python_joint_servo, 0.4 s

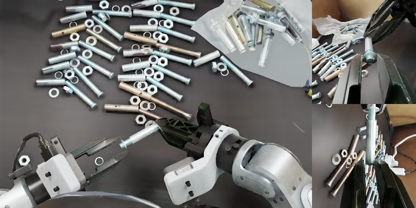R joints -24 -30 17 -6 -40 -29 42, 270 -12 90, 38 79 -48, 49 27 83, 10. L joints -1 45 -26 -11 -19 -21 -21, 232 47 95, 59 -81 -9, -80 -56 -19, 16. Camera 85 -19 759, 31 3 -95, 9 -100 0
right.servo_j([-0.425, -0.517, 0.301, -0.112, -0.702, -0.512, 0.738])
right.gripper.move(0.010)
left.servo_j([-0.011, 0.783, -0.456, -0.197, -0.330, -0.367, -0.371])
left.gripper.move(0.016)

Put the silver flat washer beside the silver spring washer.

right.servo_j([-0.427, -0.518, 0.299, -0.111, -0.700, -0.511, 0.742])
right.gripper.move(0.000)
left.servo_j([-0.005, 0.783, -0.446, -0.177, -0.259, -0.418, -0.350])
left.gripper.move(0.010)
